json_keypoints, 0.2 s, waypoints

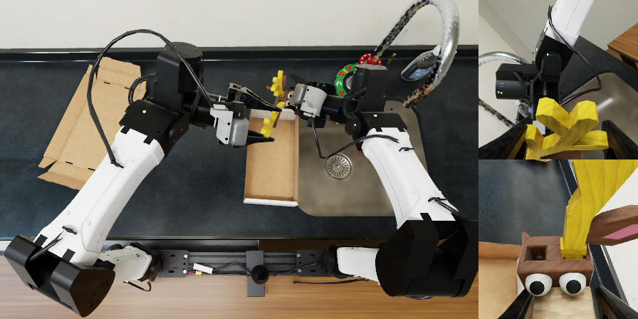R 408 -131 191, 48 73 -49, 83 -19 52, 42. L 282 -53 336, -16 -97 -17, -74 23 -63, 54. Camera 90 1 780, 26 1 -96, 0 -100 -1
{"right": {"points": [350.4, -218.2, 249.8, 381.9, -124.9, 174.7, 433.3, -136.9, 206.8]}, "left": {"points": [301.0, 63.5, 355.9, 254.8, -44.9, 312.5, 309.9, -61.8, 359.4]}}

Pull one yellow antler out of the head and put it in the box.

{"right": {"points": [326.4, -249.0, 258.2, 361.5, -157.2, 184.0, 407.5, -168.9, 211.8]}, "left": {"points": [315.3, 63.5, 356.5, 274.2, -46.7, 315.1, 330.9, -60.0, 349.9]}}
